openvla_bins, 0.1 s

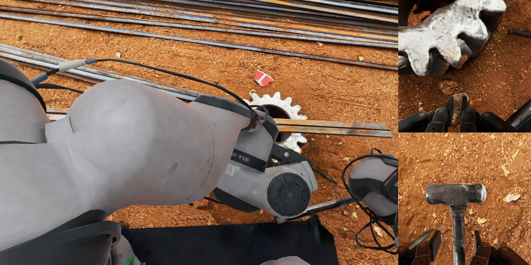R 451 182 771, 0 33 94, 23 92 -32, 50. L 182 144 781, 12 13 98, 90 41 -17, 16. Camera 860, 0 -33 -94

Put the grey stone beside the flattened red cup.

128 128 128 128 128 128 143 128 128 128 128 128 128 1
